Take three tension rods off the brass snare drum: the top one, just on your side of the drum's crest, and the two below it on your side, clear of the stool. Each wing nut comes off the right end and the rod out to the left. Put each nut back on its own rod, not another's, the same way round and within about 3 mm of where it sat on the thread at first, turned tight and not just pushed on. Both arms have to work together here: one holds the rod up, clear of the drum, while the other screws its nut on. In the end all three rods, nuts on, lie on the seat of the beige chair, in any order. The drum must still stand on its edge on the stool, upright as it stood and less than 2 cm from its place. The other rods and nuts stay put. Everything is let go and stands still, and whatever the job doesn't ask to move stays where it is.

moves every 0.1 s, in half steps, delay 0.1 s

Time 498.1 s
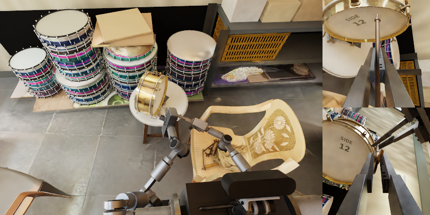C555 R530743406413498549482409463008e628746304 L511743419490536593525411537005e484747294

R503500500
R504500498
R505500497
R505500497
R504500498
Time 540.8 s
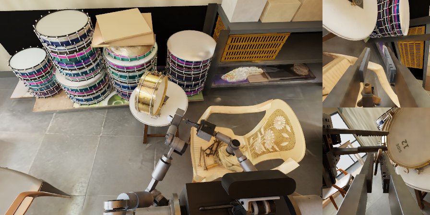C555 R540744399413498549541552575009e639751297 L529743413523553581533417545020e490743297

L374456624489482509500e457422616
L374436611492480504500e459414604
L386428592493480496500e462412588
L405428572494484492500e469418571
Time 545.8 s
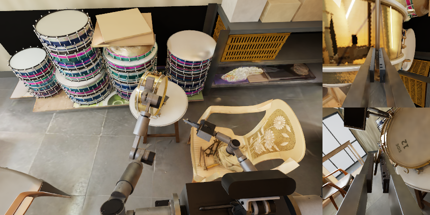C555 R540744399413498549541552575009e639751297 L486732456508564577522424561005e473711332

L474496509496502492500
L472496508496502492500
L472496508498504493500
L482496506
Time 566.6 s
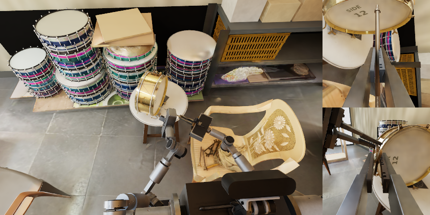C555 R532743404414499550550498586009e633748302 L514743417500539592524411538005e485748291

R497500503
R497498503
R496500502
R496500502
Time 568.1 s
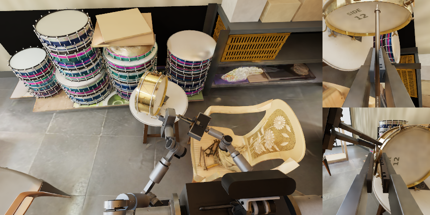C555 R530743405413499550550499587009e631747304 L512743417498539592524411538005e484748291

L504500498
R500500500463500521492 L506500500
R502500501427500543492 L506500500
R500500503419500549492 L506498500
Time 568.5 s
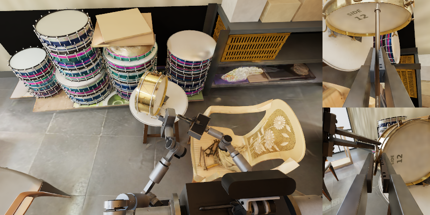C555 R529743406414499550549522584009e630747304 L512743417498539592524411538005e484748291

R500500500419500549492
R500500500417498548492
R500500500416498550492
R500500500416500550492
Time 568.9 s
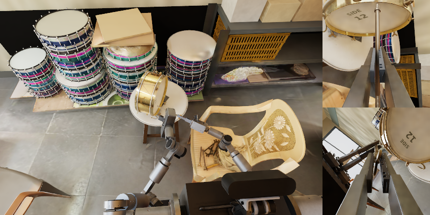C555 R530743406414499550528582550009e630746304 L512743417498539592524411538005e485748291

R500500500417500548492
R499500502419500549492
R499500502418500551492
R500500500415500551492
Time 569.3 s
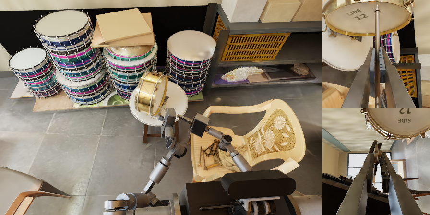C555 R529743406414499551493599490009e629746303 L512743417498539592524411538006e485748291

R500500500416500550492
R500500500417500548492
R500500500416500550492
R500500500418500551492
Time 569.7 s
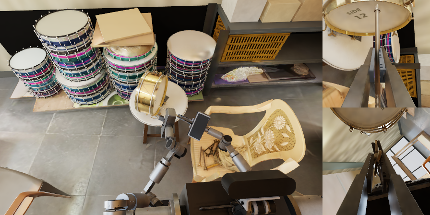C555 R529743406414500551461564434009e628746303 L512743417498539592524411538006e485748291

R500500500418500551492
R500500500416498550492
R500500500416498550492
R499500502416500550492
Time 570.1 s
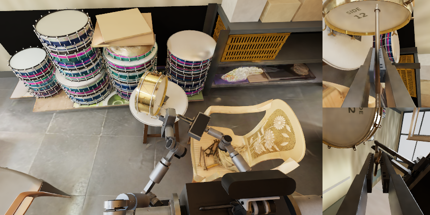C555 R530743406414500551450485415009e627746302 L513743417499539592524411538006e485748291

R500500500416500550492
R500500500453500528492
R502500501492500506492
hold
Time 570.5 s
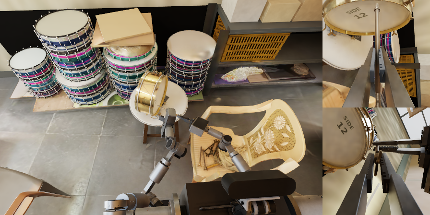C555 R529743406414500551457446428009e626746302 L513743417499539592524410538005e485748291

hold
hold
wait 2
R503500497
R504500498
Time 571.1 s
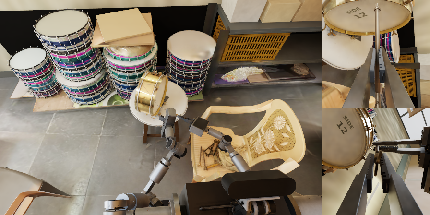C555 R530743406414500551457446427009e626746302 L513743417499539592524410538005e485748291

R504500498
R504500498
R504500498
R504500495
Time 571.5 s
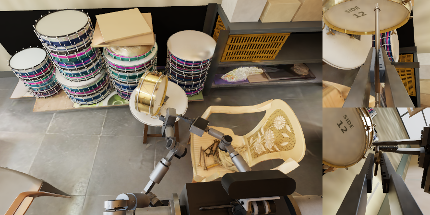C555 R530743406414500551457446427009e626746301 L513742417500538592524410537005e485748291

R504500495
R504500498
R504500498
hold
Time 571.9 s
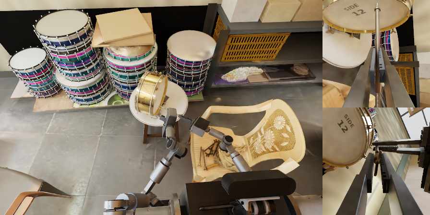C555 R531742405414500551457446427009e627747301 L515742417501538592524410537005e485748291

hold
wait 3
R500500497498500499536
R500498497498500499536
R500500500500500500527
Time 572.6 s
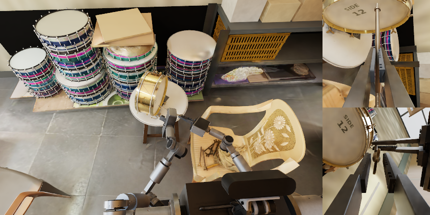C555 R531742405414500551457446428023e627747301 L514742417500538592523410537005e485748291

R500500500500500500514
hold
hold
hold
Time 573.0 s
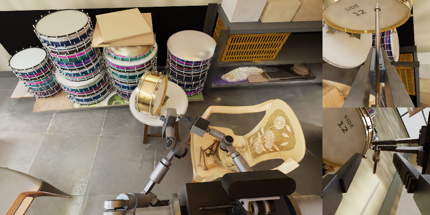C555 R531742405414500551457446428043e628747300 L514742417500539592524410537005e485748291

hold
R511500493
R520500488
R524504487
R522502487
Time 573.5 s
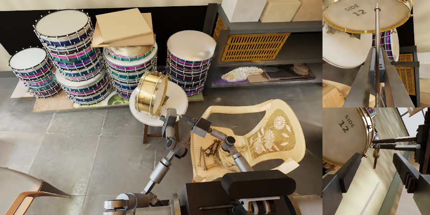C555 R534742404414500551457446428043e630748299 L514742417500539592524410537005e485748291

R531468482515500492500
R543436474530500483500
R549426473534500479500
R549428473534500479500
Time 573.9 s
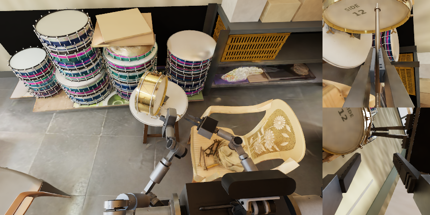C555 R541733399414499551454459421043e637751297 L514742417500539592524410537005e485748291

R549426473534502479500
R547424472534502479500
R529458485520500488500
R510492498
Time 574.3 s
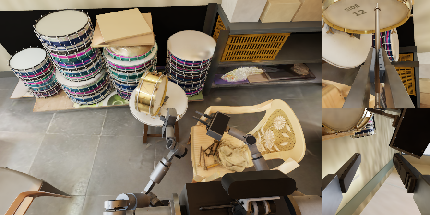C555 R551718393414500551449485415043e647752298 L514742417500539592524410537005e485748291

hold
hold
L514512499497504503496e503498500
L551546496491514514496e508498499
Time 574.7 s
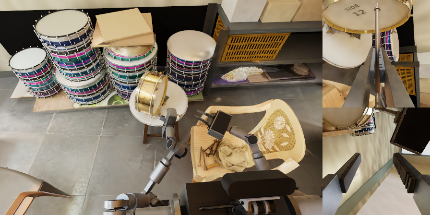C555 R551717394414499551449487415043e648751298 L514743417500539592524411538005e485748291

L595588486484530525496e516496500
L635622470479546532496e520494498
L657652447475556536496e524494499
L661672421474562541496e528492500
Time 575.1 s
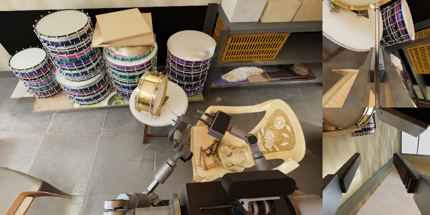C555 R551717394414499551449487415043e648751298 L536764412514552584552424538005e488747291

L652678398474564541496e531490500
L635676381475566539496e531488500
L611662372477564536496e528488500
L582642373480556530496e526490501
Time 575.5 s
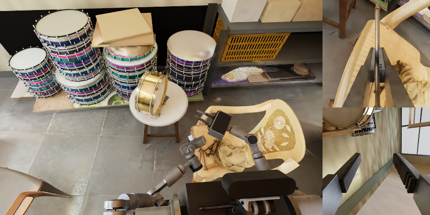C555 R551717394414499551449487415043e648751298 L570807386531575558588454512005e495745291

L555614389483546523496e523490498
L535584415489534517496e517492499
L519548450492520509496e510494501
L506516481497508503496e504498501
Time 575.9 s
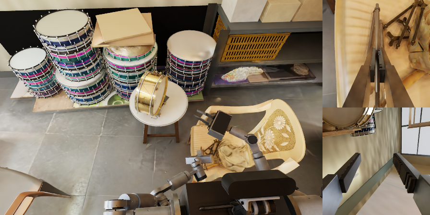C555 R551717394414499551449487415043e648751298 L577825369533584543594466493005e498743291

L501502496
hold
hold
hold
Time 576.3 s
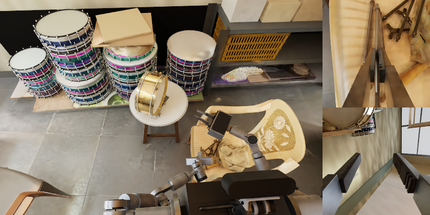C555 R551717394414499551449487415043e648751298 L578826367534585541594467491005e499743291

hold
L502502501
L502504501
L502504501
L502504501
L502504501
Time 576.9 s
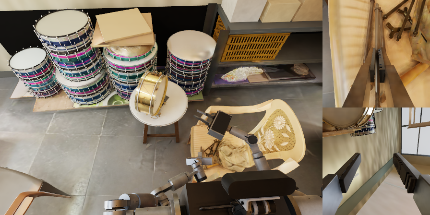C555 R551717393414499551449487415043e648751298 L578827367534585541594467490005e499743291

L502504501
L502504501e511498493
L502504501e511496493
L504502498
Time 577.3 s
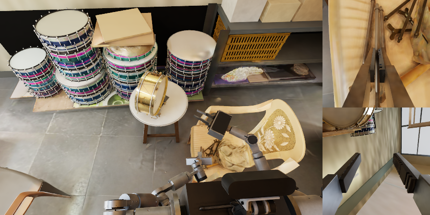C555 R551717393414499551449487415043e648751298 L578827368534584542594467491005e500742291

L501504498
L500504500
L500506500
L500506500
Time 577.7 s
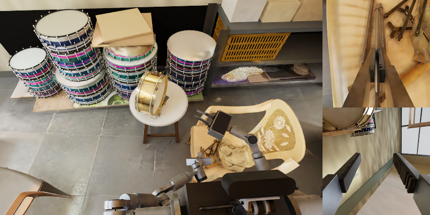C555 R551717393414499551449487415043e648751298 L579828367534584541594467490005e500742290

L500504500
L502504501
L502504501
L500504500
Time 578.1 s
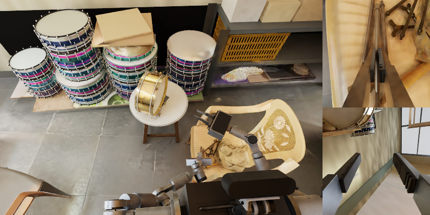C555 R551717393414499551449487415043e648751298 L579830367534585541594467490005e501742291

L500504500
L500504500
L500506500
L500504500
